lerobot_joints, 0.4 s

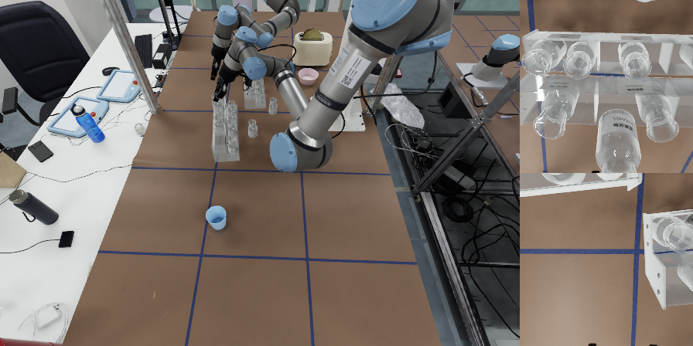R joints 41 -34 81 -89 99 -118, 637 -51 201, 34 -1 -94, 2 100 0, 51. L joints -39 -131 -101 -89 -89 109, 596 146 227, 50 5 -87, -10 99 0, 39. Camera 367 1110 1000, 2 -58 -82, -100 -3 -1
{"right_j1.pos": 41.5, "right_j2.pos": -34.4, "right_j3.pos": 81.0, "right_j4.pos": -89.5, "right_j5.pos": 99.4, "right_j6.pos": -118.3, "right_grip.pos": 59, "left_j1.pos": -39.3, "left_j2.pos": -130.9, "left_j3.pos": -101.4, "left_j4.pos": -88.7, "left_j5.pos": -89.4, "left_j6.pos": 109.4, "left_grip.pos": 45}

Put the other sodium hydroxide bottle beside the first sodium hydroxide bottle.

{"right_j1.pos": 41.5, "right_j2.pos": -34.4, "right_j3.pos": 81.0, "right_j4.pos": -89.4, "right_j5.pos": 99.4, "right_j6.pos": -118.2, "right_grip.pos": 59, "left_j1.pos": -37.0, "left_j2.pos": -129.5, "left_j3.pos": -96.4, "left_j4.pos": -95.1, "left_j5.pos": -87.6, "left_j6.pos": 107.9, "left_grip.pos": 0}
